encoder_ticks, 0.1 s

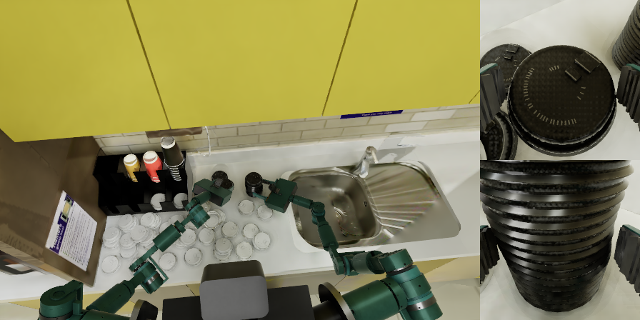R joints -78 87 106 -56 87 54 -105, 586 -144 51, 55 79 -26, 82 -57 0, 78. L joints 45 100 -52 -52 -2 47 -24, 601 26 85, 63 -43 -64, -57 -82 -1, 75. Camera -96 -13 1300, 57 -3 -82, -9 -100 -2
1160,3034,3258,1406,3038,2661,853,78,2560,3190,1455,1451,2024,2581,1780,75

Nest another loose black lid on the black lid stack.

1160,3034,3258,1406,3038,2661,853,74,2558,3186,1457,1436,2021,2597,1779,72
